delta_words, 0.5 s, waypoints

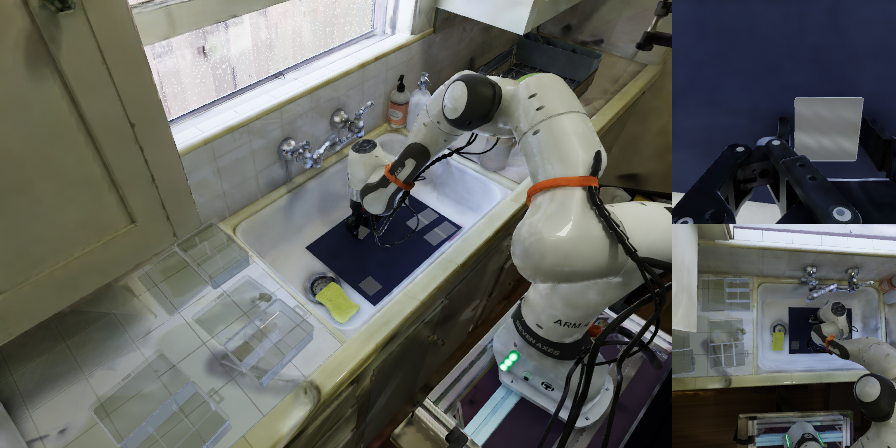R 80 1029 954, 2 100 4, -61 4 -79, 56. Camera 868, 0 73 69, 100 0 0

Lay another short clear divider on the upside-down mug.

R left 2 down 6 near 1 tipnear 1 open 1
